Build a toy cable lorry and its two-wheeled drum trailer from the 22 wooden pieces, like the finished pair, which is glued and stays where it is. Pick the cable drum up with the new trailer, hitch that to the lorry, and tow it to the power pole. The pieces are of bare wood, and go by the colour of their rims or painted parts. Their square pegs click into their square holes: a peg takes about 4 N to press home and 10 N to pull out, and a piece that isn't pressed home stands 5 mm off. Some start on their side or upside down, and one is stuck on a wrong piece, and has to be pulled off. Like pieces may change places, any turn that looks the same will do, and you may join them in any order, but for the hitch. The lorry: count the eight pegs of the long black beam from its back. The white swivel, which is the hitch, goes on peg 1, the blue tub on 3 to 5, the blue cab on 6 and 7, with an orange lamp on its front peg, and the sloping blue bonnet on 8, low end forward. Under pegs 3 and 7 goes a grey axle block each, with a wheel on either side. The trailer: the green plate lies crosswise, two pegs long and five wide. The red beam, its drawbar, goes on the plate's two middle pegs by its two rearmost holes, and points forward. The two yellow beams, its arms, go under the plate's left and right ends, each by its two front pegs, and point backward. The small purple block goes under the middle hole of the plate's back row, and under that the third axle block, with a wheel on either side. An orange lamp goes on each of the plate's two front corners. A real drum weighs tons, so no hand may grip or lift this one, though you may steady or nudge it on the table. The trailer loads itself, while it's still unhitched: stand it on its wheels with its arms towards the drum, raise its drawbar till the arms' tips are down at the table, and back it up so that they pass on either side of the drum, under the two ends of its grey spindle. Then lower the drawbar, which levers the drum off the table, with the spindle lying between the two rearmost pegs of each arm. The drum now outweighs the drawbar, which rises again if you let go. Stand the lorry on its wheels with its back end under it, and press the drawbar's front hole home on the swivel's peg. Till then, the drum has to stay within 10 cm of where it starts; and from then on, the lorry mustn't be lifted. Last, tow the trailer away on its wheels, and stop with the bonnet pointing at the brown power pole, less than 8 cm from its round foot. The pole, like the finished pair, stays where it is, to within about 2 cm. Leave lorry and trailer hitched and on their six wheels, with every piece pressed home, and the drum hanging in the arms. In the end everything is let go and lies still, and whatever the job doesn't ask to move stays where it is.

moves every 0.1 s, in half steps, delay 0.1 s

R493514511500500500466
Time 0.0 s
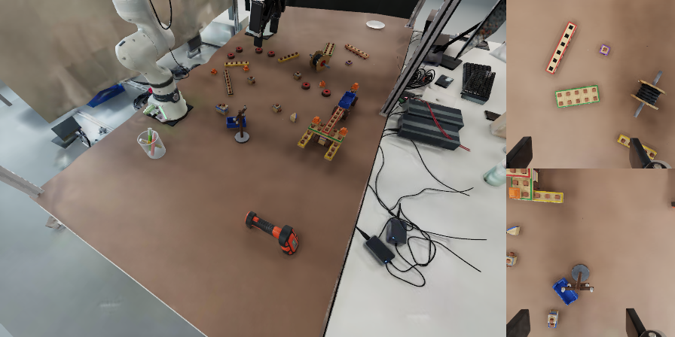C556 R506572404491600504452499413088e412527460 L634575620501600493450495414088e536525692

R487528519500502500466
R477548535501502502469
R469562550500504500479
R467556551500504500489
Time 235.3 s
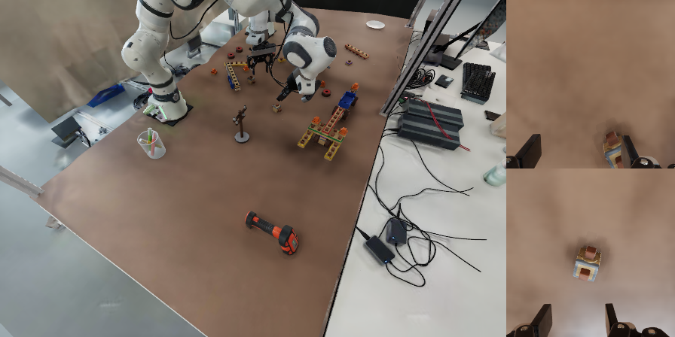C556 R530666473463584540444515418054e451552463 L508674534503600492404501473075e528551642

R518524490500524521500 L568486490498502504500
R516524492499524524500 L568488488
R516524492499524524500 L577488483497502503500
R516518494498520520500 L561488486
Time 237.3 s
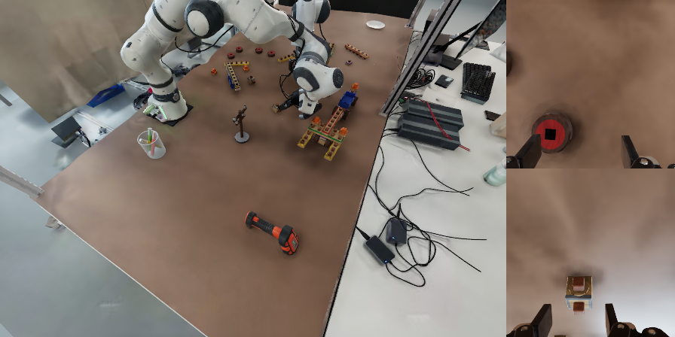C556 R533678469455574550426501433054e461570458 L564674522507598483403503475075e546559641

L567502478501502507500
L570502478501502507500
L580500475501502507500
R500498497 L561500480504500507500
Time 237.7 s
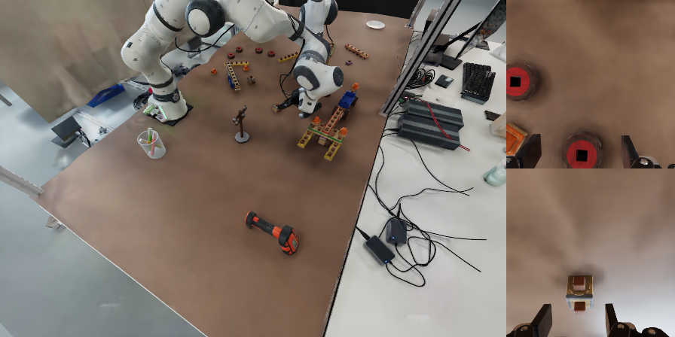C556 R533678470455574549426499432054e461570459 L576674519508598481403503476075e550563640

R500498497 L566500479504500507500
L563500479502502509500
L563500476501502507500
L550500482502502509500
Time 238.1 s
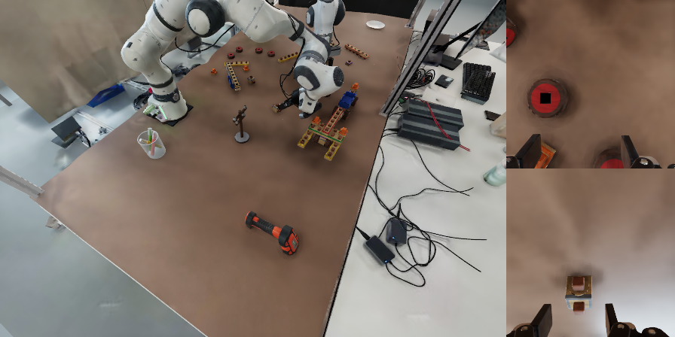C556 R533678470455575549426499433054e461570459 L587674516508598480403503476075e553568639

L542502485502500509500
L534502487502500509500
L528502487502502509500
L525500489504502507500
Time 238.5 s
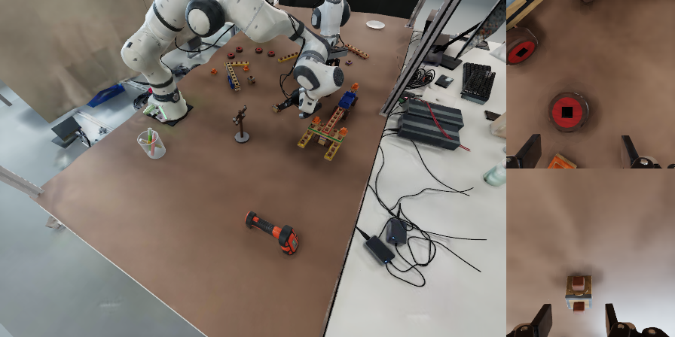C556 R533678470455575549426499433054e461570459 L594675514508597478403503476075e556574637

L522500492504502507500
L516498494504500507500
L510504497505500509500
L507508496505500509500
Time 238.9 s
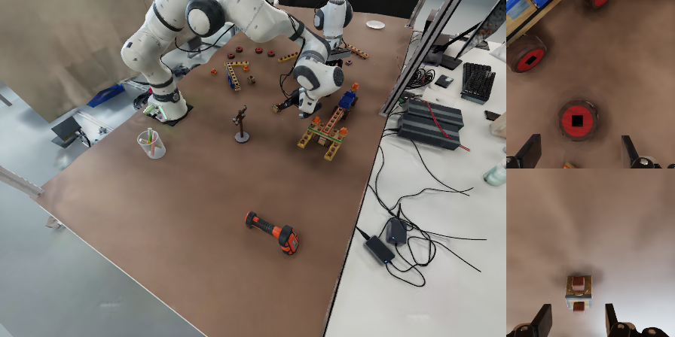C556 R533678470455575549426499433054e461570459 L597675512509597478403503476075e557577636

L506512498505502509500
L503512497503502510500
L499508498503502510500
L497502500502500509500
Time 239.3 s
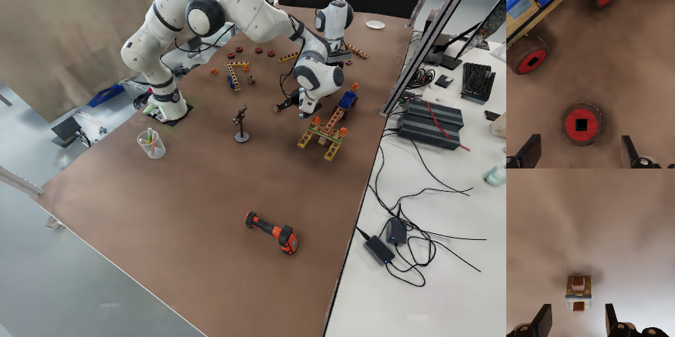C556 R533678470455575549426499433054e461570459 L599677512508597478403503477075e557579636

L497496500504500507500
L496494501504500507500
L496494501504500507500
L496494501504500507500
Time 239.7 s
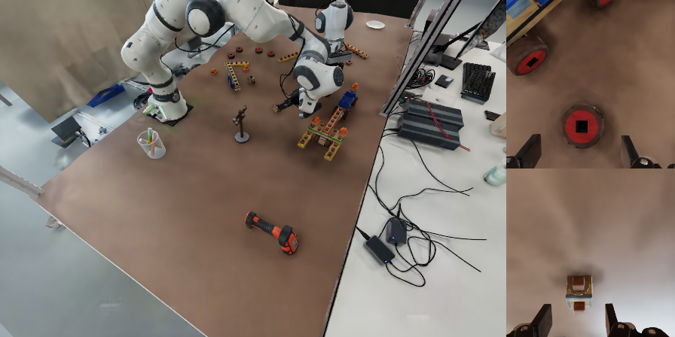C556 R533678470455575549426499432054e461570459 L599678512508597478403503476075e557580635

L496496501504500507500
L497498500
hold
hold
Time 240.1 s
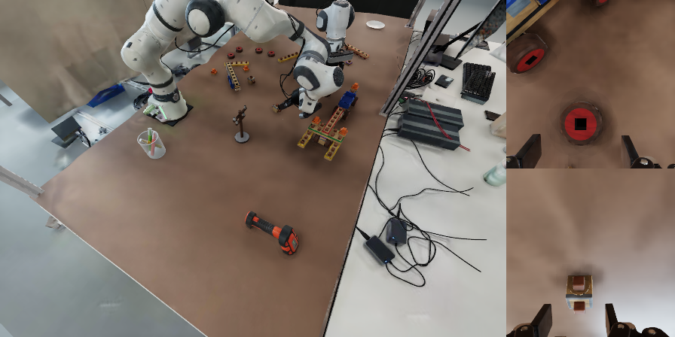C556 R533678470455574549426499433054e461570459 L599677512505598480403500476075e557581635

hold
hold
hold
hold
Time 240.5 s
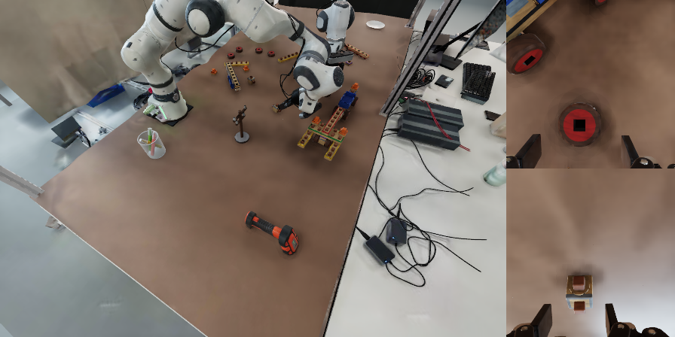C556 R533677470455574549426500433054e461570459 L599677512505598480403500476075e557582635

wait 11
R494510505 L501512502500502500500
R489520515501502502500 L506526501500504500500
R484530521 L507538499
R482538525 L510548497500506500500
R483542527 L509548489
R488542526 L510544484
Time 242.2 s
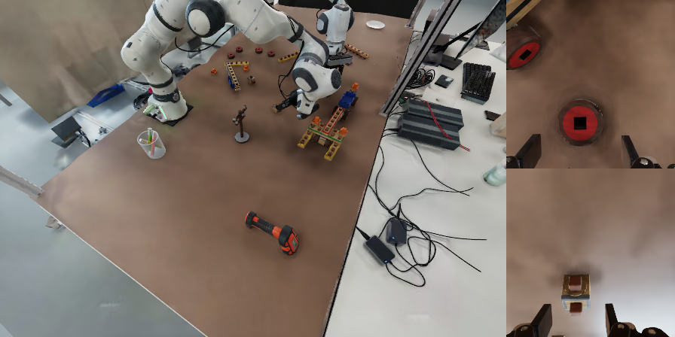C556 R530680472453573550426499432054e461570459 L599681513504598481402499478075e558584635

R489538525 L509540480
R492534525498502494500 L508534478
R495526519498502494500 L505524478
R497522518498504494500 L505520478
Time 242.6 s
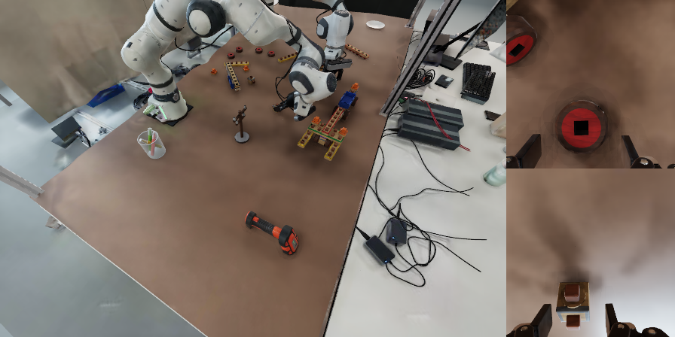C556 R528684474453573550427499432054e462570459 L600687513503598482402499479075e558588634

R498520517499504496500 L503518479
R499516514499504496500 L503516479
R499514514499504496500 L503516482
R497516515499504496500 L503518482
